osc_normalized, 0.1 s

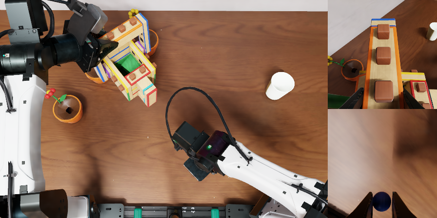R 149 -77 71, 2 2 -100, 69 -73 0, 17. L 391 160 354, 52 -68 -51, -78 -62 3, 31. Camera 24 31 901, 34 0 -94, 0 -100 0

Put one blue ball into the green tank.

[0.074, -0.013, 0.113, 0.058, -0.060, -0.032, 0.66, 0.050, -0.045, -0.007, 0.000, 0.006, -0.018, 1.00]
